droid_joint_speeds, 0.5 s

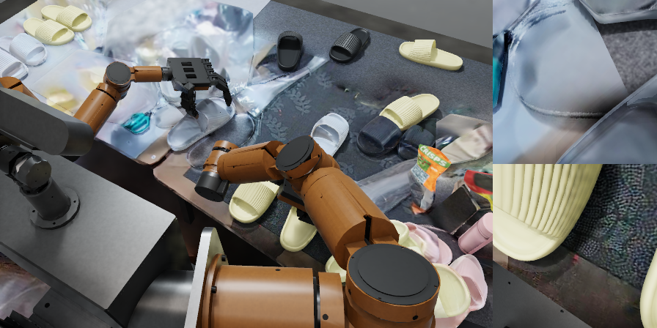R joints -22 108 144 43 83 -116 -24, 386 -265 47, -5 23 -97, 39 90 19, 128, tips -97 -53 164, -164 -190 135, -139 -212 131, -37 -90 42, -19 -109 35. L joints -103 -91 -118 90 -60 -52 -114, 576 206 69, -21 -3 -98, 97 -8 -21, 113, tips -95 58 161, -149 178 145, -125 199 142, -37 91 43, -18 109 35. Camera -188 -390 1039, 52 28 -81, 48 -88 0

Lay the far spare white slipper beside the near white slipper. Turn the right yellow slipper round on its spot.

[0.01, -0.03, 0.00, 0.04, 0.01, 0.00, 0.01, 0.48, 0.012, -0.017, -0.011, 0.057, 0.059, 0.024, 0.080, 0.089, 0.036, 0.000, 0.000, 0.000, 0.000, 0.000, 0.000, -0.07, 0.02, 0.03, -0.18, -0.05, 0.08, 0.10, 0.63, 0.006, 0.019, -0.014, 0.062, -0.073, 0.004, 0.075, -0.091, 0.017, 0.000, 0.000, 0.000, 0.000, 0.000, 0.000]
